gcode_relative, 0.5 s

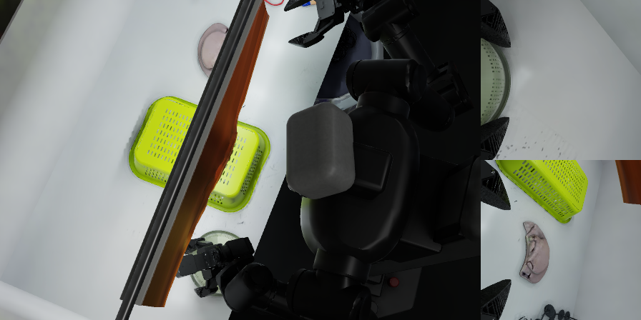R 258 -438 196, 73 34 -59, 38 -92 -6, 92. L 318 244 28, 43 28 -86, 54 -84 0, 92. Camera 165 279 1669, 7 -22 -97, -96 -29 0

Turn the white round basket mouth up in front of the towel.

T2 G91 G1 X-35.9 Y-24.2 Z-1.2 A-0.3 B0.1 C0.1 S92.4
